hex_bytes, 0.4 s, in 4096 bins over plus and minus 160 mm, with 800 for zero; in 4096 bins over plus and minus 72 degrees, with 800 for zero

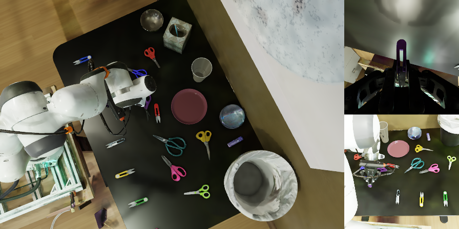R -324 1320 225, -67 74 -12, 45 27 -85, 20. Camera 1414, -1 99 13, 100 1 0

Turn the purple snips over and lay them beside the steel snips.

5DD846B577CA5E492FFF5
